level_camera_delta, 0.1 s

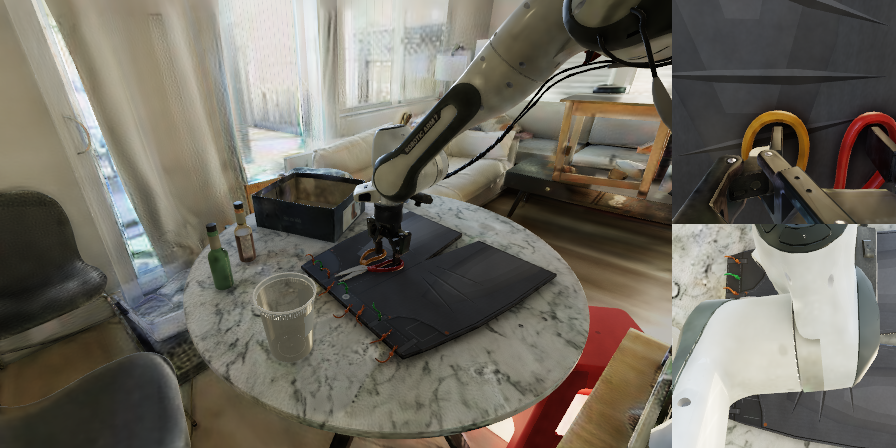R 124 486 756, 1 100 1, 59 0 -81, 64. Camera 515, -1 45 89, 100 3 0

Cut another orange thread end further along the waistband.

R507502505499498501499
